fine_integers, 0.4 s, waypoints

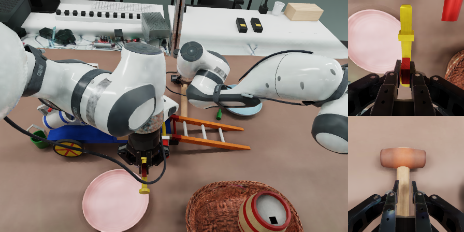R 678 -15 61, 51 -14 -85, -11 -99 10, 23. L 202 177 168, -15 0 -99, -3 -100 0, 12. Camera -107 182 745, 65 -14 -75, -9 -99 10
67826,-1518,6081,28985,-1221,8150,2298,20173,17683,16818,31315,-503,-2296,1198

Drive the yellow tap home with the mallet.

67907,-981,5506,29000,-1348,8267,2259,20993,17958,15733,31394,-164,-2599,0
